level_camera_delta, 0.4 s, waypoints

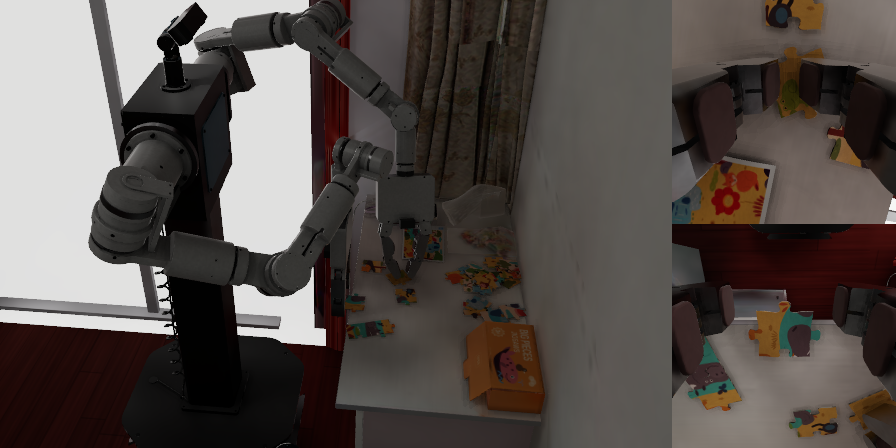R 13 1268 1506, -1 100 1, 15 -1 99, 101. L 190 1271 1608, 2 94 -34, -100 0 -7, 28. Camera 1284, 0 56 83, 100 0 0

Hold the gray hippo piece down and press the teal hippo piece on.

R501507501500500500499 L500500500501500501499
